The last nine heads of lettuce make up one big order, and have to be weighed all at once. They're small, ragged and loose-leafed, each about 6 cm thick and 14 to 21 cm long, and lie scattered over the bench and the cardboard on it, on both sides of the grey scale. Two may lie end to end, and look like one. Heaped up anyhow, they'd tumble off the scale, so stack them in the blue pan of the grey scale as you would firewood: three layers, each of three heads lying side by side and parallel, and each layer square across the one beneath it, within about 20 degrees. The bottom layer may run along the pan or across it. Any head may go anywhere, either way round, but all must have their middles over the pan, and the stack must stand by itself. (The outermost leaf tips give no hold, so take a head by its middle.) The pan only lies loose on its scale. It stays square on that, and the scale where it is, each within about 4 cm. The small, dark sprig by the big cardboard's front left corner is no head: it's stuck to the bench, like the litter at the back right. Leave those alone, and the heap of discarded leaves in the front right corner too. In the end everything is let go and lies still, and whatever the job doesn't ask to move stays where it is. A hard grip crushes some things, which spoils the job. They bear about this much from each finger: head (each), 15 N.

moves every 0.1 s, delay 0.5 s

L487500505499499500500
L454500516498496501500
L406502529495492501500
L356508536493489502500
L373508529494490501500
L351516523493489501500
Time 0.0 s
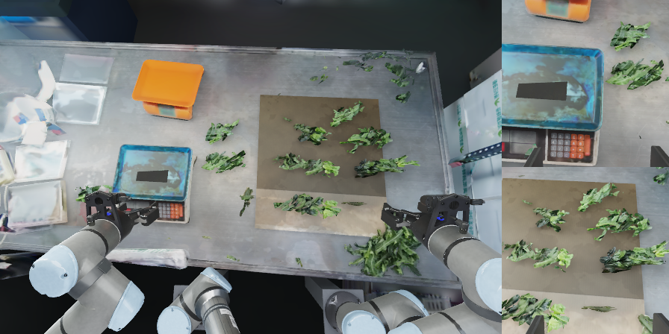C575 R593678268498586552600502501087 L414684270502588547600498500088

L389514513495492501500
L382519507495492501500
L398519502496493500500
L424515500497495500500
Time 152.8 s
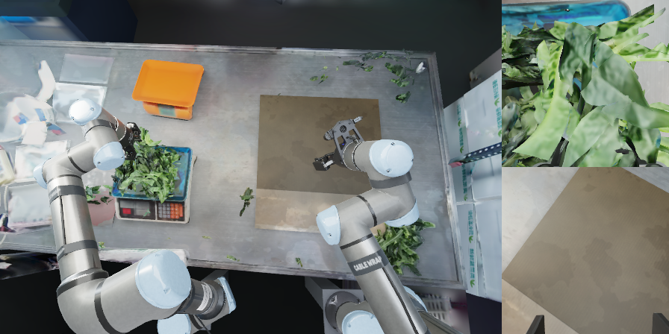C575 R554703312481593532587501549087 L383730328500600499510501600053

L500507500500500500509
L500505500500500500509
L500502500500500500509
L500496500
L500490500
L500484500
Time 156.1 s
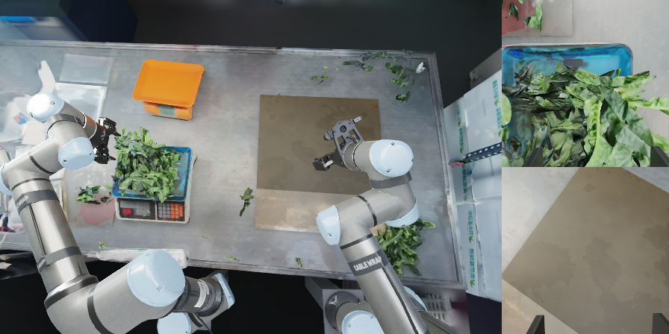C575 R554703312481593532587501549087 L366713323500600500508500600087

hold
L502501501
L502500501
L502500501
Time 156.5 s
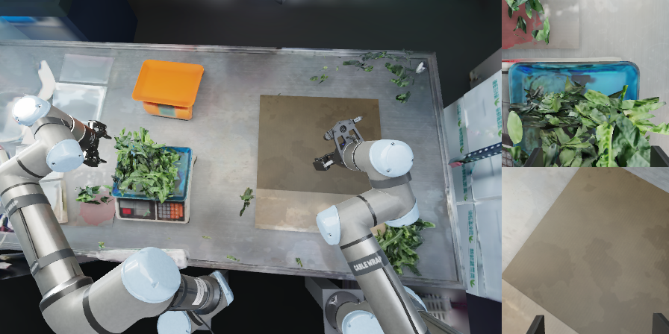C575 R554703312481593532587501549087 L362713321500600500507500600087

L502500501
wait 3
L488509497
L460534486500498500500
L423568468
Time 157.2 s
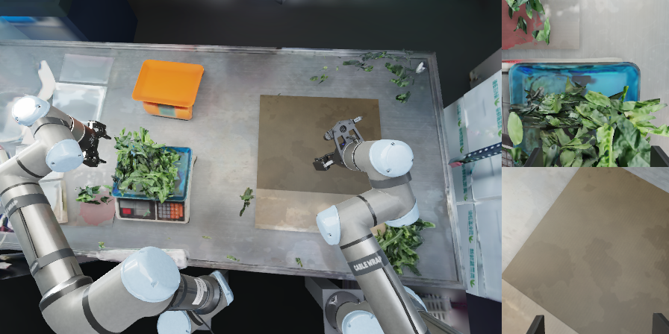C575 R554703312481593532587501549087 L362713321500600500507500600087

L428564469
L407588450500496500500
L429568458500497500500
L419583441500496499500
L420587431500496499500
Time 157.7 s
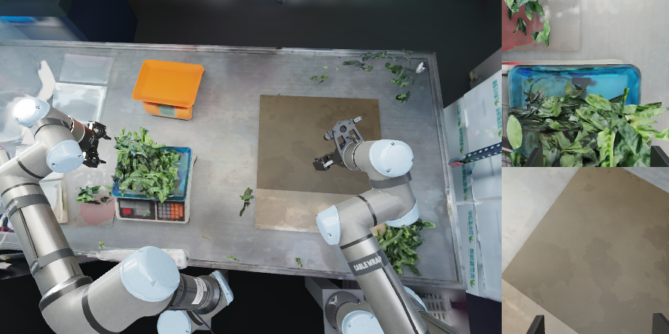C575 R554703312481593532587501549087 L357718320500600500506500600087

L438570442
L450559448
L469538465
L482523478
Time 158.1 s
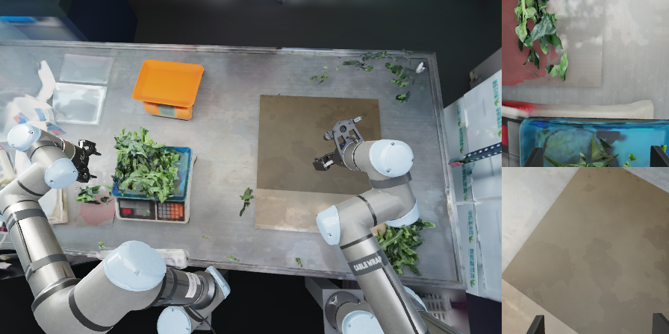C575 R554703312481593532587501549087 L338736309500600500504500600087

L490512488
L495506494
L497503497
hold
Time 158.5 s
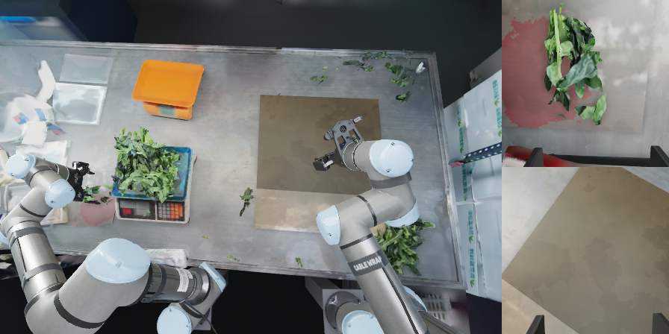C575 R554703312481593532587501549087 L323753295500600500501500600087

hold
L501498502
L502497502
L502497502
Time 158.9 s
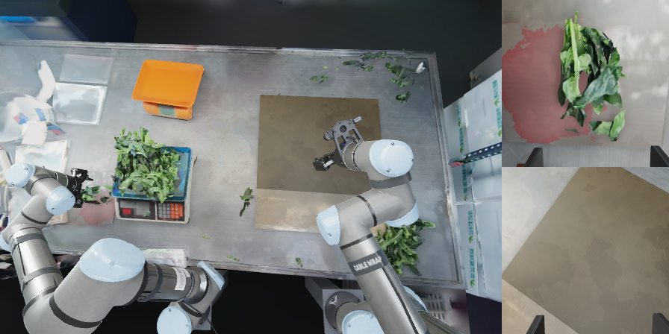C575 R554703312481593532587501549087 L321756291500600500501500600087

L502498502
L501498502
hold
hold
hold
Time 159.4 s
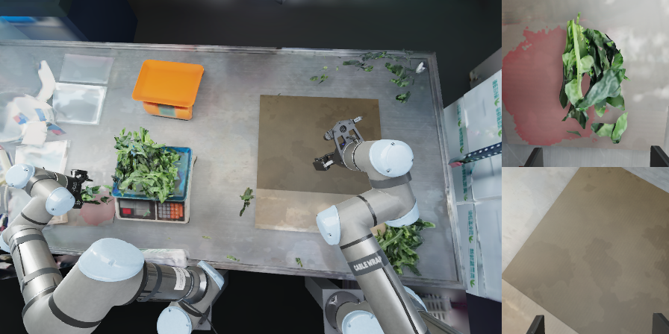C575 R554703312481593532587501549087 L321756291501600500501500600087

hold
hold
L491523499
L476566498
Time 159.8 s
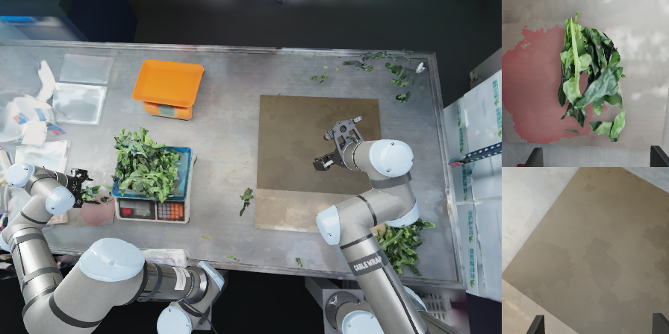C575 R554703312481593532587501549087 L321756292501600500501500600087

L470589496
L474580495
L482558496
L490534496
L495518497
L498510498
L499506498
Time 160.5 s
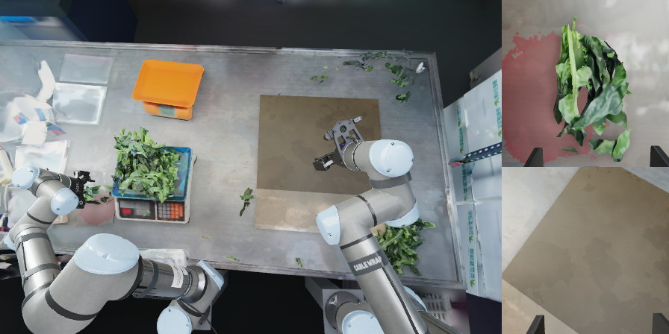C575 R554703312481593532587501549087 L316769291500600500501500600087

L500504499
hold
hold
hold
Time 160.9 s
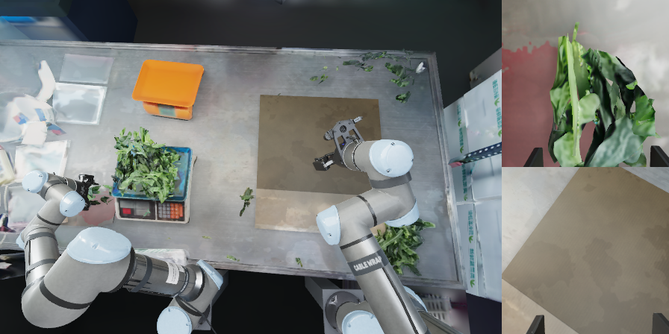C575 R554703312481593532587501549087 L314777291500600500501500600087

hold
hold
hold
hold
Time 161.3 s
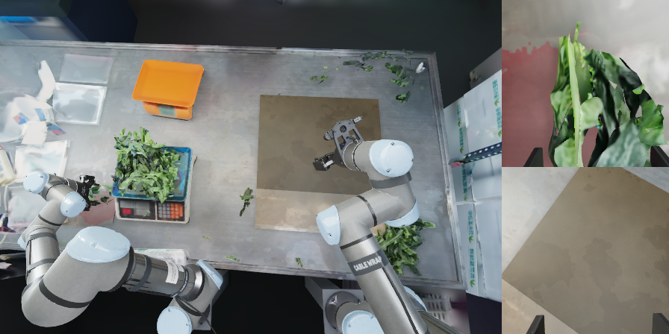C575 R554703312481593532587501549087 L313778290501600500501500600087

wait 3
L499499501500500501466
L499501501500500501466
L500502501500500501466
L500503501
L500504500500500500482
L501505499
L501504499
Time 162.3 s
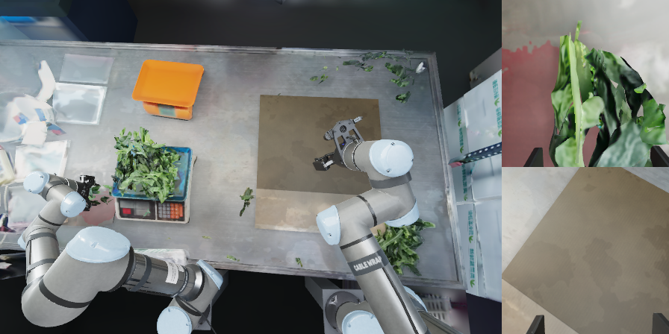C575 R554703312481593532587501549087 L314778290501600500501500600087

L501504499
L501504499
L501504499
L501504499
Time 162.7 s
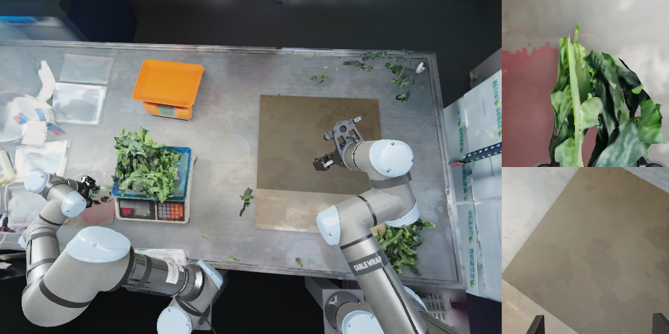C575 R554703312481593532587501549087 L313778290500600500501500600054

L500503500
hold
hold
hold
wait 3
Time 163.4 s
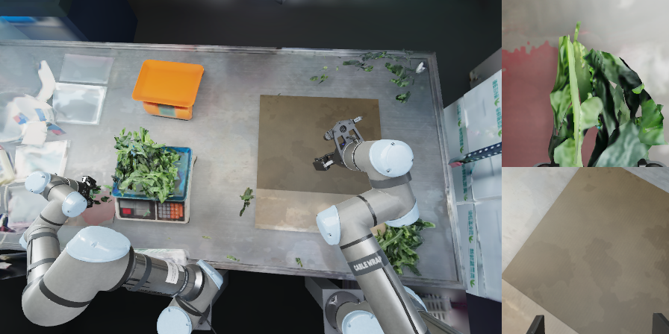C575 R554703312481593532587501549087 L314779290500600500501500600053

hold
L498492501
L494472504
L489443508
L485408511
L486376511
L490395508
L496379504
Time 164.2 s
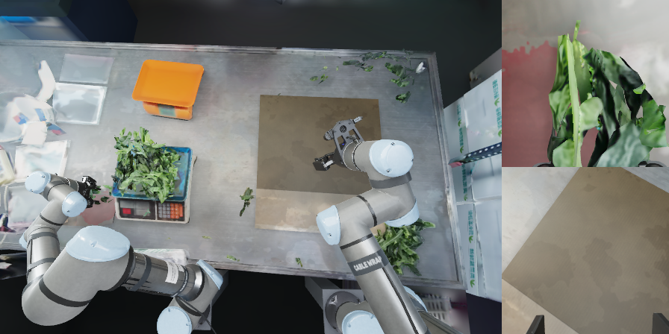C575 R554703312481593532587501549087 L313779290501600500501500600053

L504371498
L505396497
L511392493
L515400490
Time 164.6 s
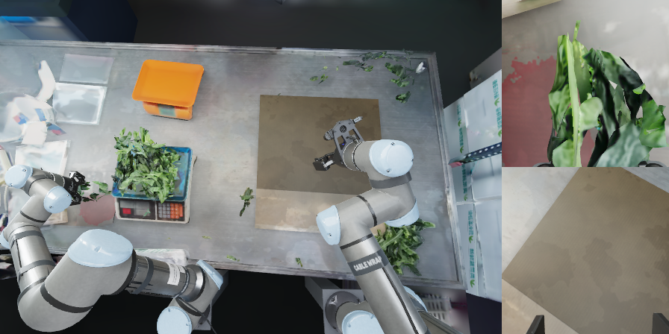C575 R554703312481593532587501549087 L309757293500600500501500600053

L515416490
L512439492
L508462495
L505479497
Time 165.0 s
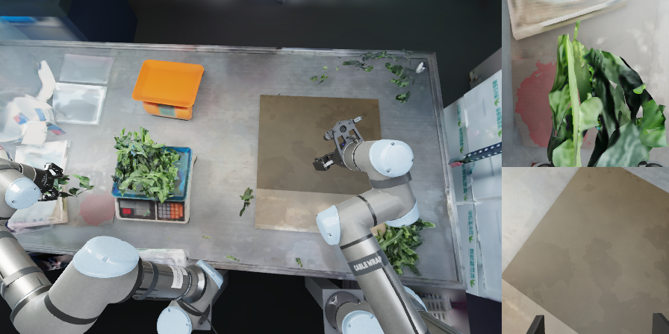C575 R554703312481593532587501549087 L310730293500600500501500600053

L503489499
L502494499
L501496500
L501497500
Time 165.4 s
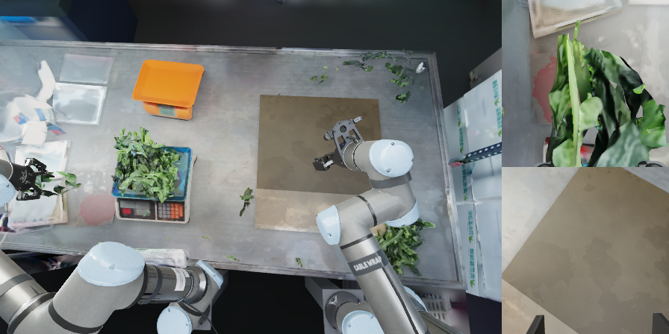C575 R554703312481593532587501549087 L313712291500600500501500600053

hold
hold
hold
hold
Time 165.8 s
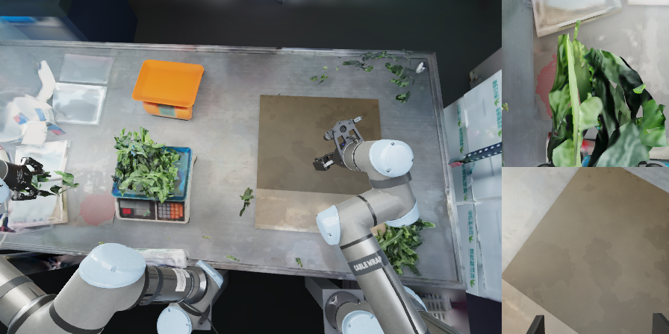C575 R554703312481593532587501549087 L313710290500600500501500600053

hold
L514500508
L553496527500502500500
L606492547500504500500
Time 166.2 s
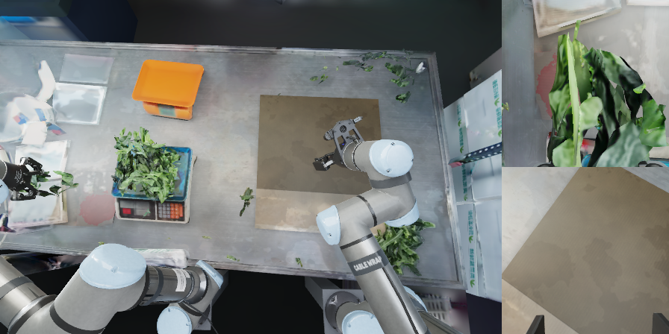C575 R554703312481593532587501549087 L313709290500600500501500600053

L599492543500504500500
L639489549500505500500
L608492535500504500500
L636491533500505500500
L604494522500504500500
L616494517500504500500
L601495511500504500500
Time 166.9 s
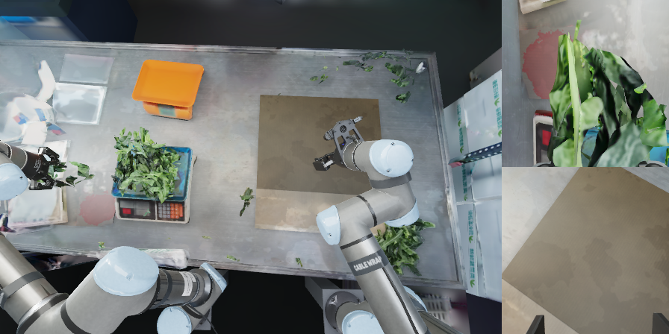C575 R554703312481593532587501549087 L334707301500600500504500600053

L576496506
L550498503
L527499501
L513500500
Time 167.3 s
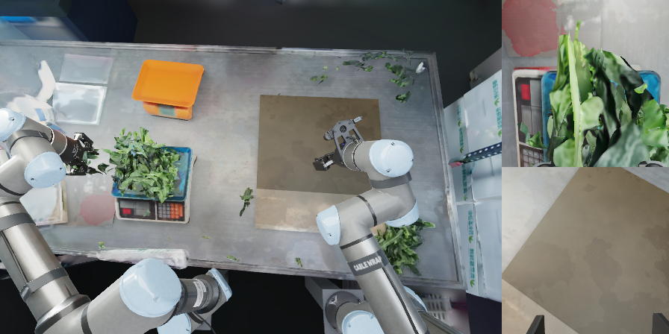C575 R554703312481593532587501549087 L363705310500600500507500600053

L506500500
L503501500
hold
hold
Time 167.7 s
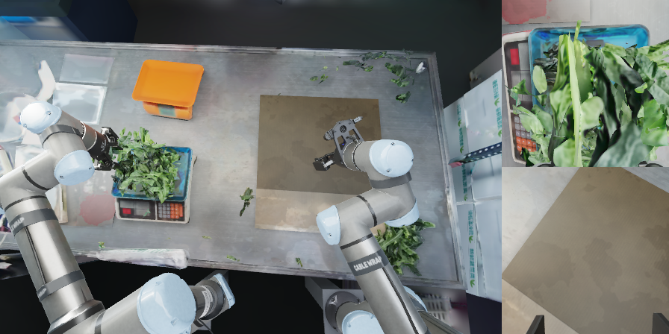C575 R554703312481593532587501549087 L380704312500600500510500600053

hold
hold
hold
L498520501
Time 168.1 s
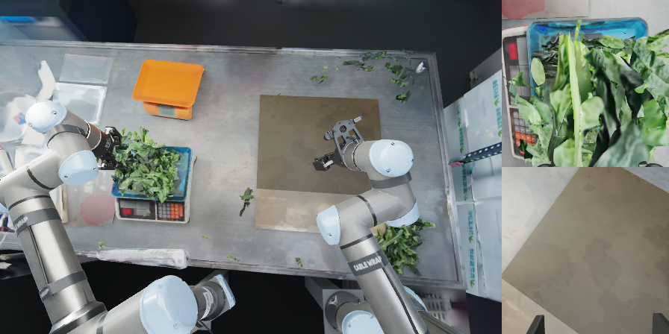C575 R554703312481593532587501549087 L382704312500600500510500600053

L498558501
L499576500
L499568499
L500549499
L500529499
L500515499
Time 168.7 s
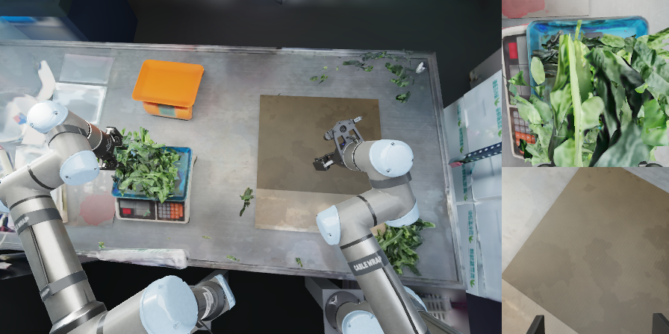C575 R554703312481593532587501549087 L382705312500600500510500599053

L499508500
L499504500
L499502500
hold
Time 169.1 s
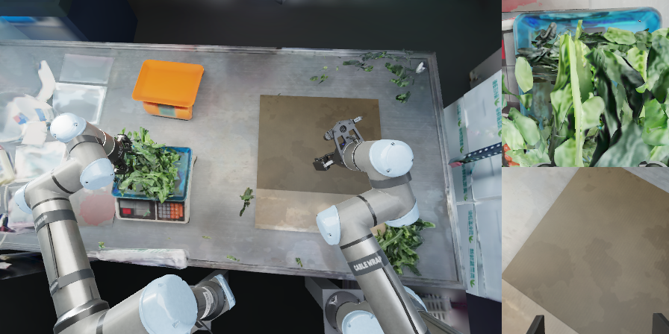C575 R554703312481593532587501549087 L382721312500600500510500599053

hold
L500502500
L500505500
L500505500500500500507
